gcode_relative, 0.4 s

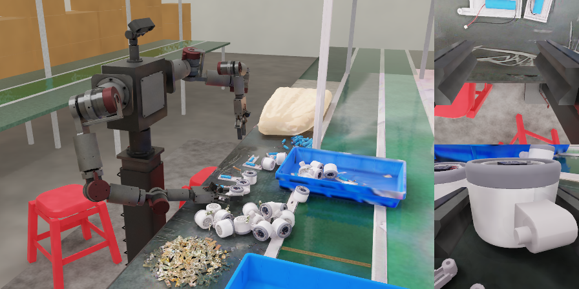R 454 -90 34, 78 61 -14, 62 -79 -1, 59. L 335 355 139, 7 1 -100, 1 -100 -1, 51. Camera 932 -1681 863, -32 88 -34, 94 34 0

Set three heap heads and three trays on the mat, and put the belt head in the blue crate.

T1 G91 G1 X1.2 Y-1.9 Z-5.2 A-0.1 B0.4 C-0.2 S76.0
T2 G91 G1 X0.0 Y0.0 Z0.0 A0.0 B0.0 C0.0 S52.8
